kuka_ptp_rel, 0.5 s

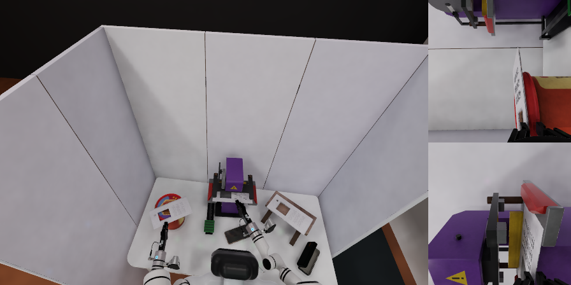R joints 8 112 -133 -79 53 -26 60, 463 -48 235, 88 48 0, 0 0 -100, 12. L joints 25 -115 111 58 -12 56 81, 344 339 160, 100 2 1, 1 0 -100, 18. Camera -96 63 1319, 68 3 -73, 6 -100 1

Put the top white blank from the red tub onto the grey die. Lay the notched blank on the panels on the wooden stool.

R: PTP_REL {A1 -2.17, A2 0.32, A3 1.04, A4 -3.55, A5 0.63, A6 2.87, A7 -2.80}
R: GRIP(0.0)
L: PTP_REL {A1 3.51, A2 0.50, A3 3.57, A4 2.93, A5 -2.21, A6 0.59, A7 2.92}
L: GRIP(0.0)
